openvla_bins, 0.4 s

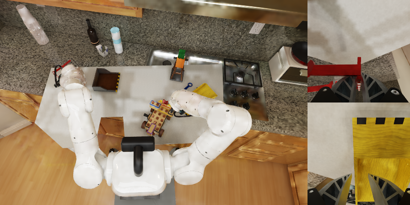R 271 25 1110, 46 14 88, -53 -75 40, 28. L -596 -146 1144, -61 -1 80, -62 63 -47, 5. Camera 1085, 2 -48 -88

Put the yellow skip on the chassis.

129 135 134 128 128 128 86 128 128 127 128 128 128 0
